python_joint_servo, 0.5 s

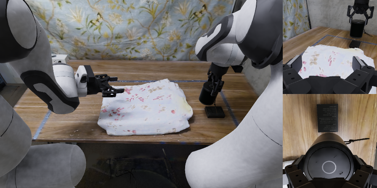R joints 2 -1 -15 -137 0 135 33, 476 -359 193, 0 1 -100, -100 2 0, 76. L joints 7 -5 -2 -155 -101 113 105, 451 90 234, 41 -87 -26, -90 -43 0, 85. Camera -180 -13 766, 73 0 -68, 1 -100 1
right.servo_j([0.033, -0.024, -0.262, -2.393, 0.003, 2.364, 0.575])
right.gripper.move(0.076)
left.servo_j([0.120, -0.083, -0.043, -2.710, -1.757, 1.972, 1.832])
left.gripper.move(0.085)

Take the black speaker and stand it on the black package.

right.servo_j([0.040, -0.003, -0.259, -2.382, -0.007, 2.372, 0.588])
right.gripper.move(0.036)
left.servo_j([0.121, -0.073, -0.045, -2.704, -1.760, 1.974, 1.834])
